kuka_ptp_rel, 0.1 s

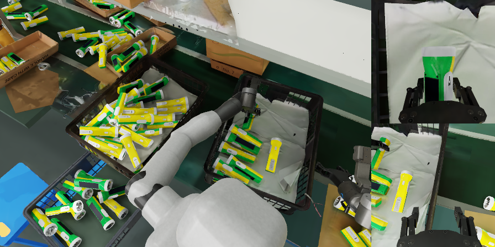R joints 72 60 -65 -114 105 48 -31, 515 -145 240, 67 38 -64, 50 -87 0, 62. L joints -61 17 41 -42 -94 47 49, 683 236 40, 48 0 -88, 33 -93 18, 48. Camera -77 17 1030, 41 36 -84, 67 -74 1

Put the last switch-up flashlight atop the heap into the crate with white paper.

R: GRIP(62.3)
L: PTP_REL {A1 0.09, A2 -0.11, A3 0.25, A4 0.48, A5 0.47, A6 -0.34, A7 -0.78}
L: GRIP(18.4)
